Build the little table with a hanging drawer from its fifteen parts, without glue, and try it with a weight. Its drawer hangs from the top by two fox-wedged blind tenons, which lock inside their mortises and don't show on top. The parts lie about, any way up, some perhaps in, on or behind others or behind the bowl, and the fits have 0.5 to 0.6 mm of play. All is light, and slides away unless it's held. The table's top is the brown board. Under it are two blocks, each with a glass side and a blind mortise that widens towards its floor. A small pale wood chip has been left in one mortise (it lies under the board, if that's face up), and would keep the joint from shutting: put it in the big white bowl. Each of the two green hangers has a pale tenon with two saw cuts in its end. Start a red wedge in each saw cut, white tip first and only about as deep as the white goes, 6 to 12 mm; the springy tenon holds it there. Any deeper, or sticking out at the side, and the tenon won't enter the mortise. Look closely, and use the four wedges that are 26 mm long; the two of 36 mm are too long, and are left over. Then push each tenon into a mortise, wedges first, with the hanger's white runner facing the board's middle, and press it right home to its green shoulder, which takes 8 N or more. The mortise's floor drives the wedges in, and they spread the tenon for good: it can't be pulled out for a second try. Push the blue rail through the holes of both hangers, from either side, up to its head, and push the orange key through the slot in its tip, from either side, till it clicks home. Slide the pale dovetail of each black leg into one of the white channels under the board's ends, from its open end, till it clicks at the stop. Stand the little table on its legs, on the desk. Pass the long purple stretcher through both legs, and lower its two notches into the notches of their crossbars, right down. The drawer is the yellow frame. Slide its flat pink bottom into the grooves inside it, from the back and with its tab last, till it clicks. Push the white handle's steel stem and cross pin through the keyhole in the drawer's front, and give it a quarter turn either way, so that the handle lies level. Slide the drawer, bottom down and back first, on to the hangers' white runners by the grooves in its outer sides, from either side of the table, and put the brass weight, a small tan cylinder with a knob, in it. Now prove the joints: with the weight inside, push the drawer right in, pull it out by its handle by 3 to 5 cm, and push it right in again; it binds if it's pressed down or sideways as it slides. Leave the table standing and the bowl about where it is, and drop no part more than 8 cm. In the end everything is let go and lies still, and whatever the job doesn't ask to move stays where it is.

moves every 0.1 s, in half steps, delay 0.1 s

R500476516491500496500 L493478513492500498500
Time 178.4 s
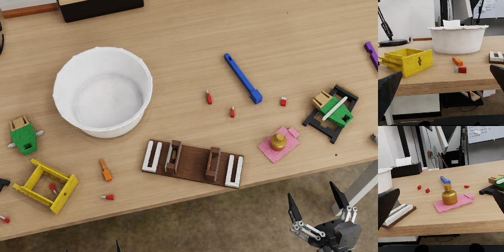C564 R560729334469493595593517532102e627719184 L449736306482495598598497518102e446716146

R500452533484500492500 L486454523485498496500
R499402551483500487500 L478410536483498495500
R498388562477500484500 L476396543479498492500
R496368561479500484500 L473380547479498494500
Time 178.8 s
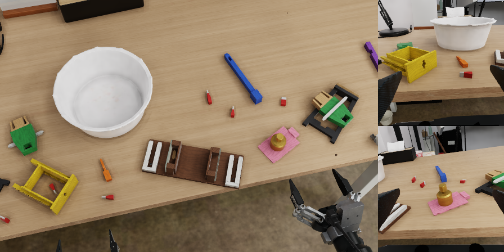C564 R561723341470514594595514528102e630721194 L445730311480512597598495521102e441716149

R499368558479500484500 L476378545479498494500
R507364537479500484500e566470712 L476374535479498494500
R515362521480500482500e643358734 L477376525477496494500e396486634
R527374482470500473500e656284715 L479370503477496494500e324396627
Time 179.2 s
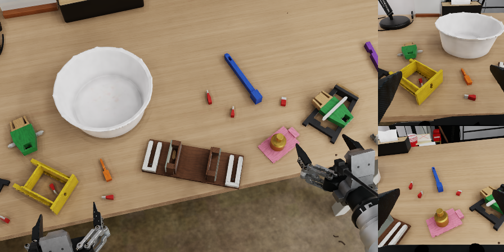C564 R561703350472534590596512526102e634723225 L440711318480534592597493524102e433720167

R541368455463502469500e634242689 L480376480470498496500e309336619
R552372435461502467500e612228639 L486374451464498497500e337314602
R564376422462504465500e588232598 L486370426459496498500e357284578
R571392426467506469500e563274558 L488374414461496498500e384272546
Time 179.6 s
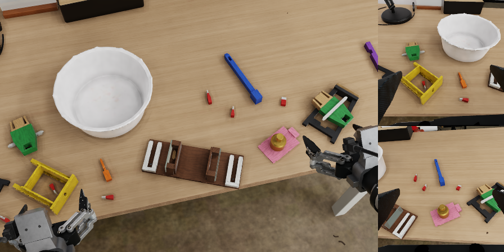C564 R561689345473552581596508528102e652696250 L439695316483549585596490526102e408702184

R571406436474510474500e543314524 L485384409463494499500e412280518
R553430462488508484500e527376499 L480402418471492501500e445316498
R530458489500506494500e516434486 L477422438479492501500e471358484
R510484501 L479452478495494503500
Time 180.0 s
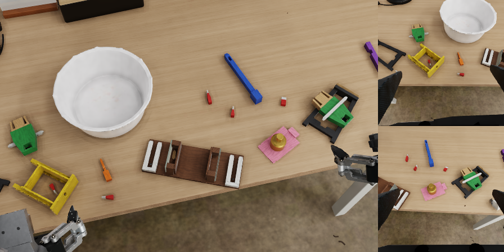C564 R570677336482566573597499525102e660668256 L439679302484567573596492528102e394672189

R501496502 L490484497
R501496502
R501496502
R501496502
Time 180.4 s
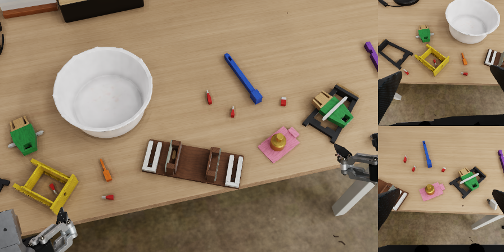C564 R570676336483566574597498524102e660666255 L438675301482567572595494530102e393664188

R501496502
hold
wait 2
R480524505500488500500
R462548511498476499500
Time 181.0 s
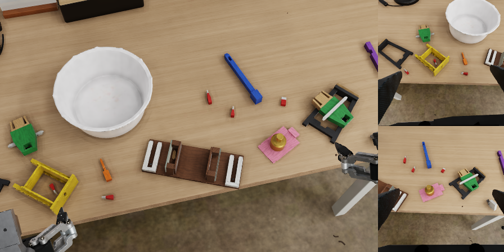C564 R569676337481564574597498526102e661665255 L437675301482567572595494530102e393664188

R448590509493464496500
R436606514493458496500e514456464
R437618512491456494500
R429616517493452496500
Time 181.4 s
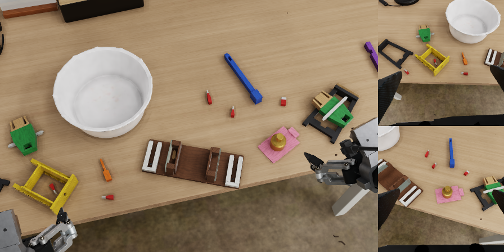C564 R557690340463565567586497551102e663660250 L437675301482567572595494530102e393664188

R432614515490454497500
R433608518492456498500
R433610518492456498500
R432616515490456497500
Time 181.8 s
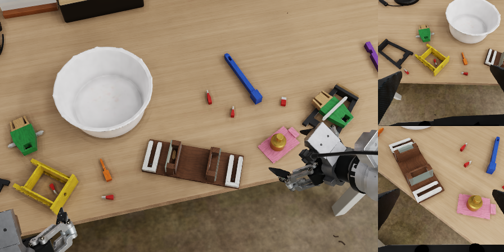C564 R541711343444567548563496578102e659663258 L437675301482567572595494530102e393664188

R435612518492458498500
R437610519492458498500
R446598515493466496500e448520571
R456582517495472497500e450510563
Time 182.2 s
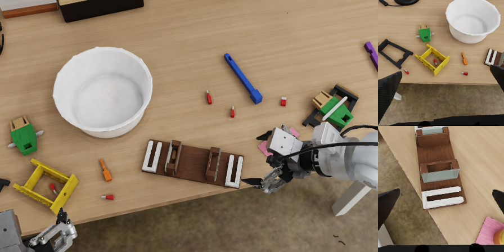C564 R526731346432569525534499594102e650671272 L437675301482567572595494530102e393664188

R467554516498478499500
R476542514498484499500
R488522507498492499500
R495506505
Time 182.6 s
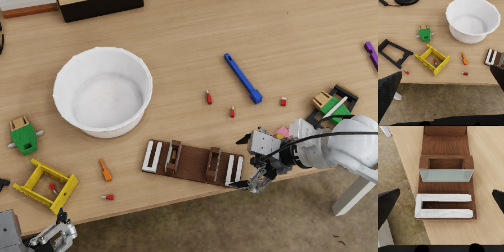C564 R519742348430570514519500598102e643674281 L437675301482567572595494530102e393664188

hold
hold
R497498497
R497498497
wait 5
R481518503
R464534505
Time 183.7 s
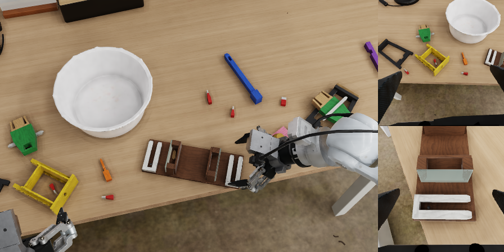C564 R518743349430570514519500598102e641674282 L437675301482567572595494530102e393664188

R464546503
R472552503
R483540502
R492528498
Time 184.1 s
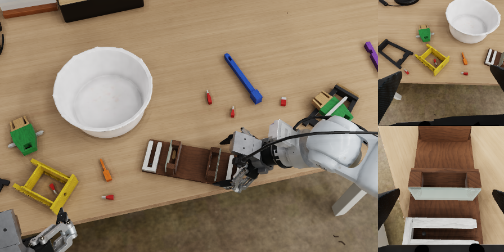C564 R511748350429569514519500598102e636678287 L437675301482567572595494530102e393664188

R502520499501500498460
R505516497501500498460e499494502
R505514495499500498460e499494502
R507508498499500498460
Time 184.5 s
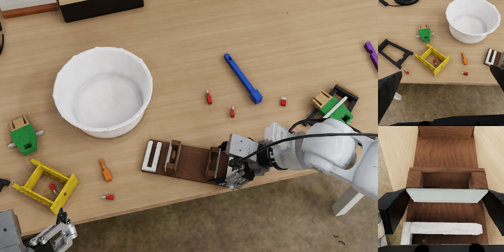C564 R509750350429569514518499598078e635678287 L437675301482567572595494530102e393664188

R506508500499500498460
R506508500499500498460
R504508499
R504508499
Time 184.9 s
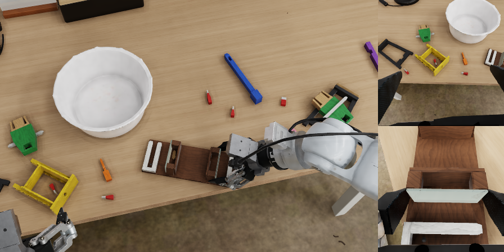C564 R510750350429570513518500598078e635678288 L437675301482567572595494530102e393664188

R504508499
R504508499
R504508499
R504508499
R504508499
R504508499
R504508499
R504508499
R504508499
R504508499
R504508499
R504508499501502498517
R504508499501502498517
R504506499498500499514
hold
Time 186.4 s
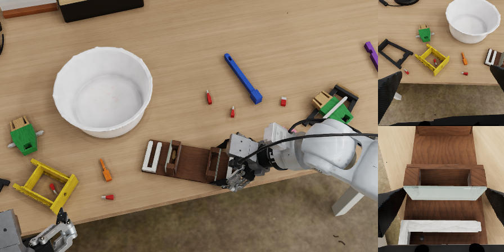C564 R510751350430570514519499598091e635678288 L437675301482567572595494530102e393664188

R499498504
hold
hold
hold
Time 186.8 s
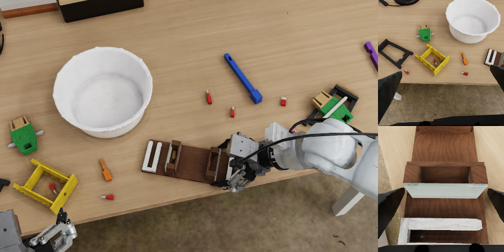C564 R510751350430570513519500598093e635678288 L437675301482567572595494530102e393664188

R499502498
R499502498500500500460
R500502500500500500460
R500500500500500500460
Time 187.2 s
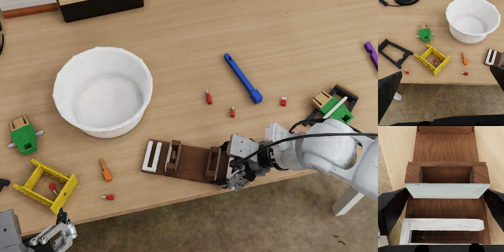C564 R510751350430570513519500598082e635678288 L437675301482567572595494530102e393664188

R500500500500500500460
R500500500500500500460
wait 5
R500482500
R500464500
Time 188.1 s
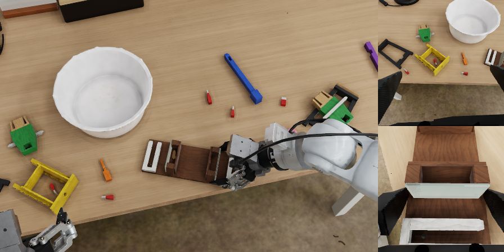C564 R510751350430570513519500598082e635678288 L437675301482567572595494530102e393664188

R499448502
R496438507
R494448507
R496458507
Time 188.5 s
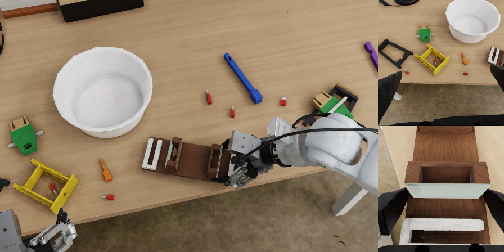C564 R511745349430571513519501598082e636675287 L437675301482567572595494530102e393664188

R497472505e503476505
R498480508e501480504
R500488506
R498488506
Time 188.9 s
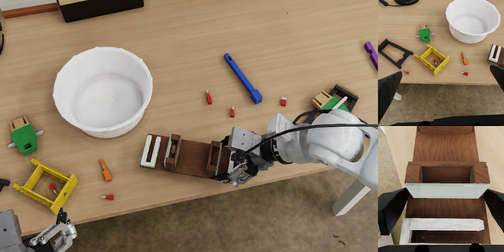C564 R510742349430571512519501598082e636673288 L437675301482567572595494530102e393664188

R498488506
R498488506
R498492506
R499496504
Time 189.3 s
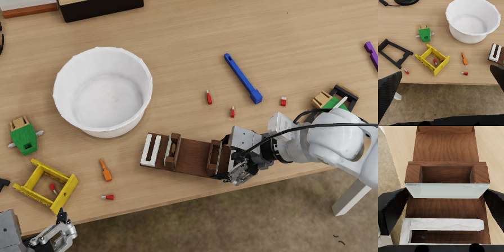C564 R510741350430570513519501598082e636672288 L437675301482567572595494530102e393664188

hold
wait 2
R501466504512488493490
R502434509524476486490
R492394514537462479490
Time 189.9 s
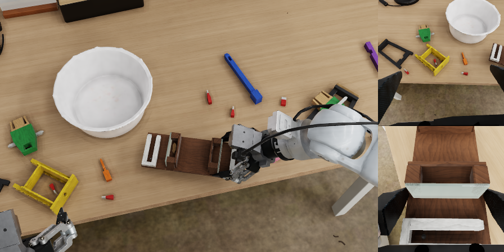C564 R511737351432572513513494599082e636669289 L437675301482567572595494530102e393664188

R490380516544454474490
R472382520548452473490
R463402521549452472490
R447422521549450472490
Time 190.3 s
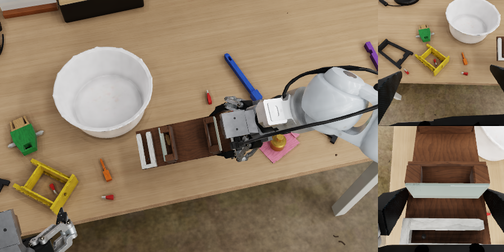C564 R508715354442580517476463590082e630655294 L437675301482567572595494530102e393664188

R443434528549452472490
R437442527547452471490
R437444527547454471490
R437444529549454472490
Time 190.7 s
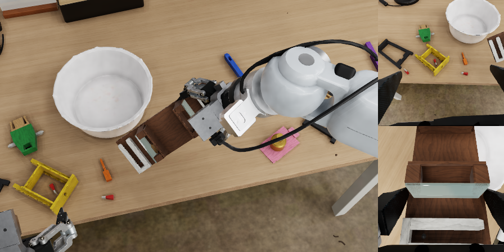C564 R496702358451583527438446556082e616641301 L437675301482567572595494530102e393664188

R437444527547452471490
R437444527547452471490
R437442529549454472490
R433450534549454472490e432470507
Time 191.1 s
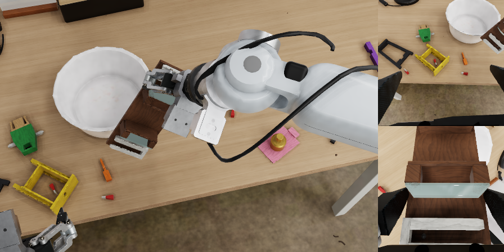C564 R483691364457581540414450508082e601630304 L437675301482567572595494530102e393664188

R428458539547454471490e430480506
R420478551544456474490
R415492564546456475490
R428508568539464477490
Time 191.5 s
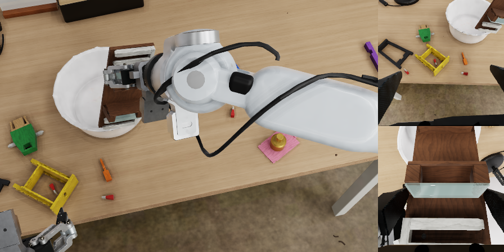C564 R466683373456573552411474461082e586626305 L437675301482567572595494530102e393664188

R438516564530470479490
R455522552521478485490
R467524539515486490490
R486516523508494494490
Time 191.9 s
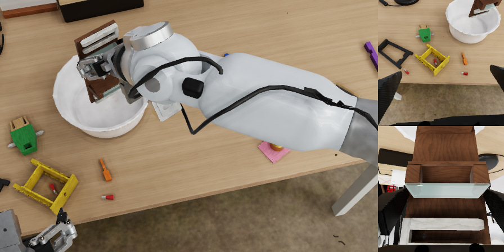C564 R454684383453567558421497439082e573626305 L437675301482567572595494530102e393664188

R496514507
R503510505
R501512502
R499512502
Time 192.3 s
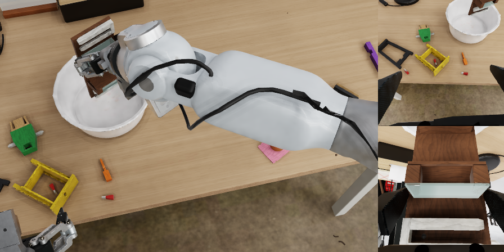C564 R452685385453566558422500438082e571626305 L437675301482567572595494530102e393664188

R499508502
R500504500
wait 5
R500524500502500501490
R501548498503500503490
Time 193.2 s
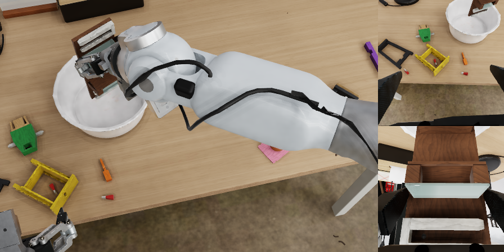C564 R452686386453566559421500438082e571628305 L437675301482567572595494530102e393664188

R503566495501500502490
R505566495501500502490
R503560495507500506490
R504562493510500509490
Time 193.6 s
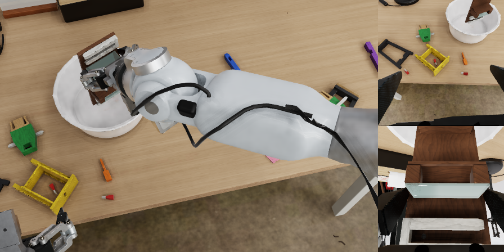C564 R452697386452562562421499439082e573633307 L437675301482567572595494530102e393664188

R505558489515500512490e531562514
R507550489519498513490e535568516
R505542483516498517490
R503534482518500517490
